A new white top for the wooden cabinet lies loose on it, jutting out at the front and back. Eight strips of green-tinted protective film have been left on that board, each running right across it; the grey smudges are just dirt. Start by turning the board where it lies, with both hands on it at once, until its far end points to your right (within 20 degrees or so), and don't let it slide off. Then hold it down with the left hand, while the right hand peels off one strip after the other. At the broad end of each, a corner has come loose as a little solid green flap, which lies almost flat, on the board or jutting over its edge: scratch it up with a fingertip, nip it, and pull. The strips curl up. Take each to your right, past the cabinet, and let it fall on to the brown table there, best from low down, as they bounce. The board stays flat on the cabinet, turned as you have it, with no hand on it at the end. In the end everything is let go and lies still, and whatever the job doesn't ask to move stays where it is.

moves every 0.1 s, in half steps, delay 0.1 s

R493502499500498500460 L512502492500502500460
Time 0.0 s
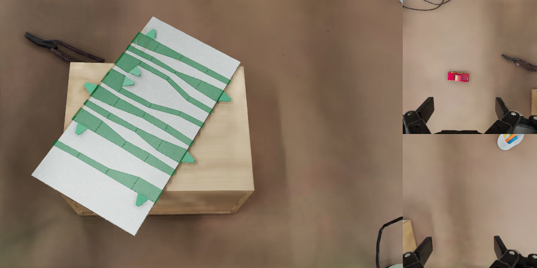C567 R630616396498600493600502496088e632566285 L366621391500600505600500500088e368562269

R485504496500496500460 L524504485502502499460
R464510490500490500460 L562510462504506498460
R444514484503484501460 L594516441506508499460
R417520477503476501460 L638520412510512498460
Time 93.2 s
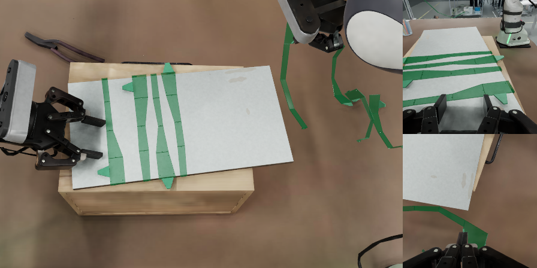C567 R565649359495599513463486592002e633560252 L474674318586550502502501400057e368559250

R654608514486496498498 L487524491499502507500
R636628518488496499498 L487524491499502507500
R618648520490496498498 L487524491499502507500
R608662523490496498498 L487524491499502507500
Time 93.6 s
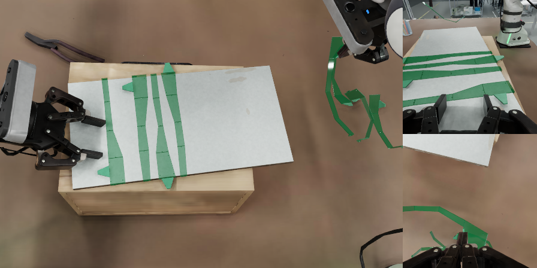C567 R588665360497600506463493593002e635560253 L474674318586550502502501400057e368559250

R601670528490496498498 L487524491499502507500
R600674530489496496498 L487524491499502507500
R592658532491496495498 L487524491499502507500
R583644532492496497498 L487524491499502507500
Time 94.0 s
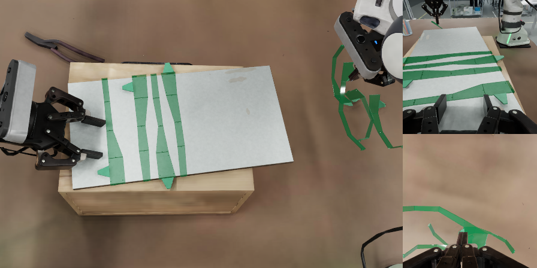C567 R604690362499600502463498593002e632561263 L474674318586550502502501400057e368559250

R559608528493496499498 L487524491499502507500
R544578524496496500498 L487524491499502507500
R525544519 L487524491499502507500
R513520518 L487524491499502507500
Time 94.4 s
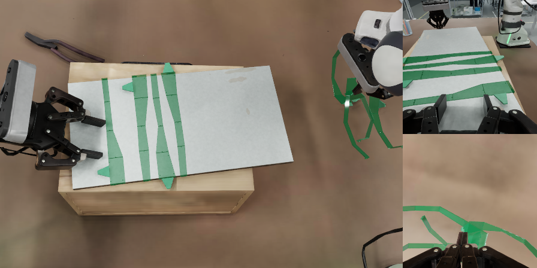C567 R611704364500600499462501593002e628562273 L474674318586550502502501400057e368559250

R506506517 L487524491499502507500
R506502517 L487524491499502507500
R505502515 L487524491499502507500
R505504511 L487524491499502507500
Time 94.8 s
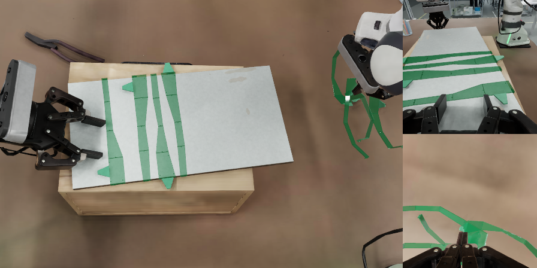C567 R612704365499600500461500592002e628563275 L474674318586550502502501400057e368559250

R503506507 L487524491499502507500
R501504502 L487524491499502507500
L487524491499502507500
L487524491499502507500
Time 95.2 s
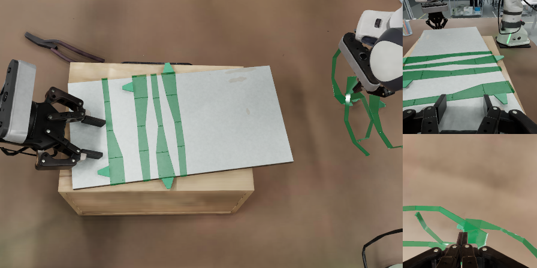C567 R612705366500600499461501592002e627563276 L474674318586550502502501400057e368559250

L487524491499502507500
L487524491499502507500
L487524491499502507500
L487524491499502507500
L487524491499502507500
L487524491499502507500
L487524491499502507500
L487524491499502507500
R499496498500500500529 L487524491499502507500
R499494498500500500529 L487524491499502507500
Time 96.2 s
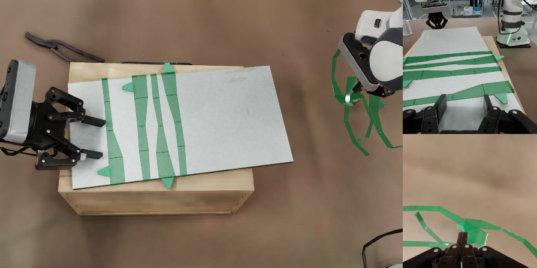C567 R612705366500600499461501592005e627563276 L474674318586550502502501400057e368559250

R492484497497502499527 L487524491499502507500
R483474497497502499518 L487524491499502507500
R462442494493504499509 L487524491499502507500
R440414490490508498500 L487524491499502507500
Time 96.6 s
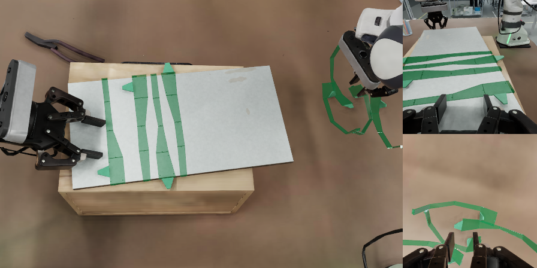C567 R611703367499600498461501592032e627563274 L474674318586550502502501400057e368559250

R414378487487510495500 L487524491499502507500
R398352486486512493500 L487524491499502507500
R388344486485512492500 L487524491499502507500
R383344486485512492500 L487524491499502507500
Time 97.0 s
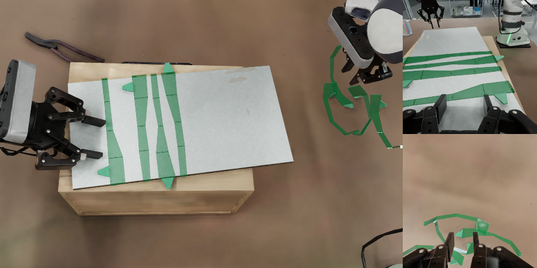C567 R596683365500600492465508593032e628562269 L474674318586550502502501400057e368559250

R368368487482512491500 L487524491499502507500
R354392489481514491500 L487524491499502507500
R333430492481514491500 L487524491499502507500
R319462496480516490500 L487524491499502507500
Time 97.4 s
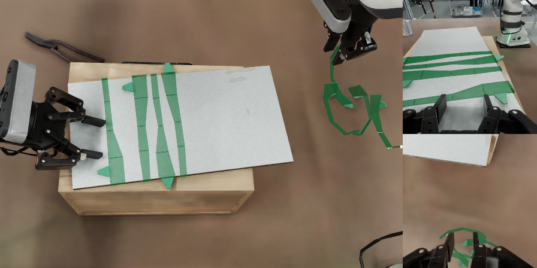C567 R575662361501599485469514594032e624562269 L474674318586550502502501400057e368559250

R310492500479516488500 L487524491499502507500
R305510503477516489500 L487524491499502507500
R302516506477516489500 L487524491499502507500
R303516508479516488500 L487524491499502507500
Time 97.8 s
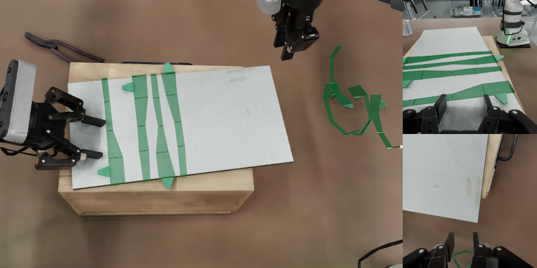C567 R547659358502597476475523594032e613567279 L474674318586550502502501400057e368559250

R302514511480514490500 L487524491499502507500
R299512510480514490500 L487524491499502507500
R315514511482514489500 L487524491499502507500
R328516514484514490500 L487524491499502507500
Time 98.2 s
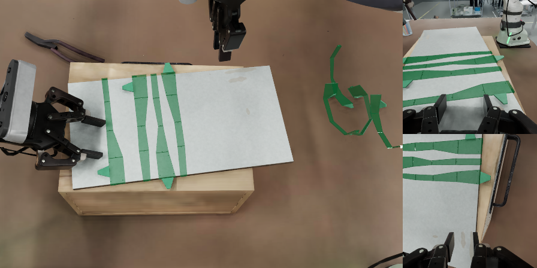C567 R519660355505594467480534592032e598580292 L474674318586550502502501400057e368559250

R364530521490512493500 L487524491499502507500
R392532533497510499500 L487524491499502507500
R431532537501510502500 L487524491499502507500
R464548523500508500500 L487524491499502507500
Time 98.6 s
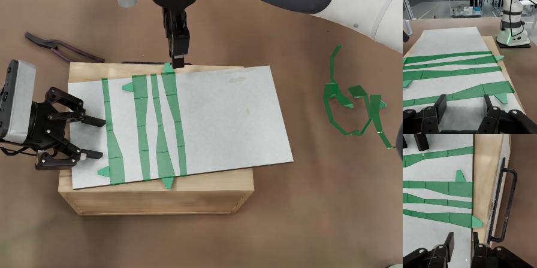C567 R503666356505593462483538591032e586595301 L474674318586550502502501400057e368559250

R484552514498506496500 L487524491499502507500
R491548509498506496500 L487524491499502507500
R489536510501506497500 L487524491499502507500
R489528510502506499500 L487524491499502507500
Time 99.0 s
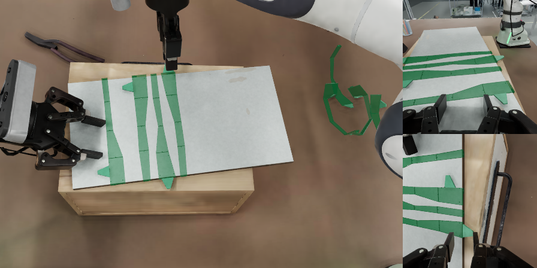C567 R502672357507592461484540590032e584600303 L474674318586550502502501400057e368559250

R489520510503506501500 L487524491499502507500
R489516510503506501500 L487524491499502507500
R491516509502506499500 L487524491499502507500
R492516506 L487524491499502507500
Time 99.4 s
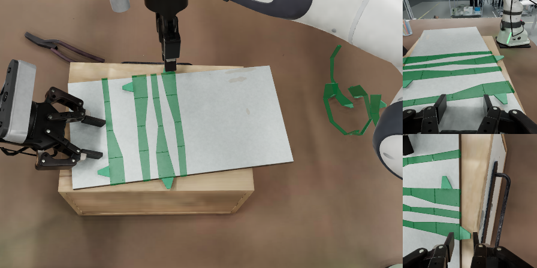C567 R502672357506592461484539591032e583601303 L474674318586550502502501400057e368559250

R492516506 L487524491499502507500
R492516506 L487524491499502507500
R492514506 L487524491499502507500
R494510505 L487524491499502507500
R495504504 L487524491499502507500
